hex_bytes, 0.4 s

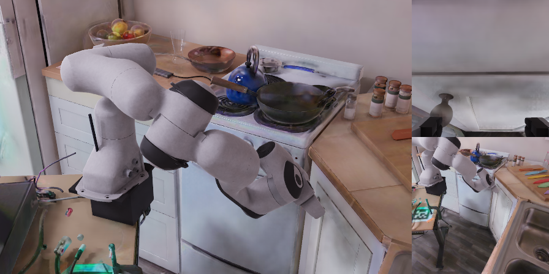R 333 962 1266, 60 78 16, 24 2 -97, 75. Camera 856, 0 50 87, 100 0 0

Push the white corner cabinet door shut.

8647F73EF7FC8037F7013
